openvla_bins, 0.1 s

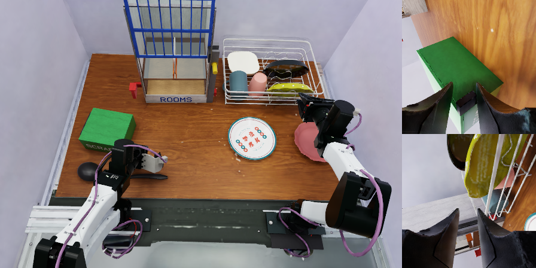R 367 -130 933, -1 -69 72, -5 72 69, 24. L -267 44 959, 7 -39 92, -12 91 39, 30. Camera 934, 5 -48 -87

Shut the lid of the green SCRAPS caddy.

128 128 128 128 128 128 71 128 128 128 127 128 128 88
